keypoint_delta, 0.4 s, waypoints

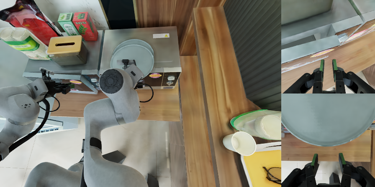R -104 632 264, 0 94 34, 100 0 -1, 50. L -470 669 298, 36 78 51, 90 -15 -40, 19. Camera 956, -7 94 33, 100 8 0

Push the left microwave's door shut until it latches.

R500500500496500500505500500 L497516547481503510514497495
